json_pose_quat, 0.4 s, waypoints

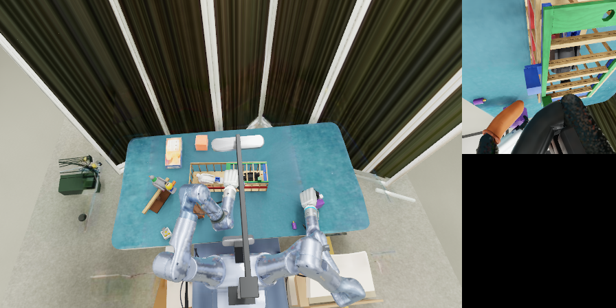R 322 -406 81, 2 -12 -99, 99 17 0, 70, tips -43 81 128, -59 139 143, -43 77 79, -57 76 66, -73 78 57. L 426 -41 168, 12 -63 -77, 98 -6 20, 36, tips 14 92 123, 35 128 142, 30 84 80, 44 81 69, 59 84 56. Camera -103 22 1354, 51 -1 -86, -6 -100 -2
{"right": {"position": [0.322, -0.406, 0.081], "rotation": [0.044, 0.644, 0.763, -0.039], "gripper": 0.070, "thumb": [-0.043, 0.081, 0.128], "index": [-0.059, 0.139, 0.143], "middle": [-0.043, 0.077, 0.079], "ring": [-0.057, 0.076, 0.066], "little": [-0.073, 0.078, 0.057]}, "left": {"position": [0.426, -0.041, 0.168], "rotation": [0.291, 0.707, 0.621, -0.174], "gripper": 0.036, "thumb": [0.014, 0.092, 0.123], "index": [0.035, 0.128, 0.142], "middle": [0.030, 0.084, 0.080], "ring": [0.044, 0.081, 0.069], "little": [0.059, 0.084, 0.056]}}

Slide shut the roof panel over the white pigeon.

{"right": {"position": [0.322, -0.406, 0.080], "gripper": 0.026, "thumb": [-0.044, 0.080, 0.128]}, "left": {"position": [0.424, -0.047, 0.158], "rotation": [0.303, 0.706, 0.615, -0.178], "gripper": 0.033}}
